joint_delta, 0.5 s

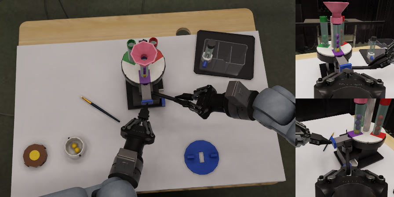R joints -3 38 -55 89 52 -12 -23, 522 -65 89, 32 71 -62, 91 -41 0, 10. L joints 20 -48 60 -111 -59 -5 -54, 502 24 110, 88 -29 -38, -32 -95 0, 0. Camera 175 44 1147, 32 -2 -95, -7 -100 0

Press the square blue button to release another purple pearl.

R500500500500500500500490 L527508493480523504489500
